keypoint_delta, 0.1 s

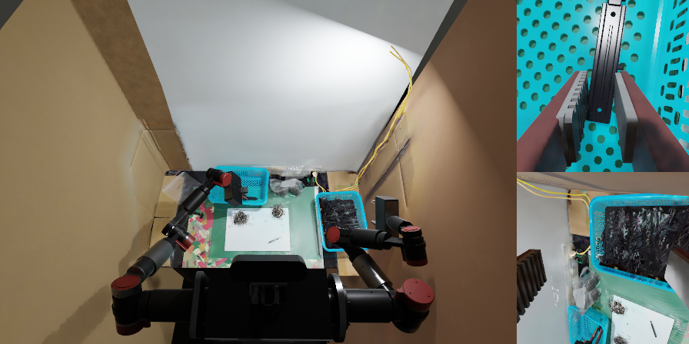R 410 1057 434, 2 84 55, 2 55 -84, 70. L -95 1358 643, 42 91 7, 7 4 -100, 15. Camera 1381, -2 87 50, 100 2 0

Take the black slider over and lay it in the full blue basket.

R500500500 L500496500500499509501500492
